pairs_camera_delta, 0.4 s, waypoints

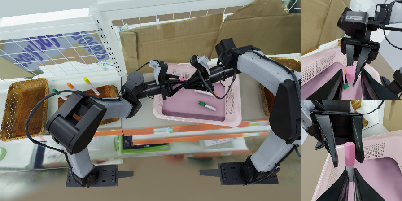R 146 -60 687, -85 34 40, 6 -70 71, 12. L 118 -75 670, 97 -24 3, 17 58 -80, 32. Camera 760, -7 -38 -92

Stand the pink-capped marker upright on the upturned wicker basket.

R: position x=+1 y=+0 z=-1 rotation rx=+0.2 ry=-0.1 rz=-0.3 grip=-11 | L: position x=-1 y=-3 z=-1 rotation rx=+0.3 ry=-0.1 rz=-1.1 grip=-11
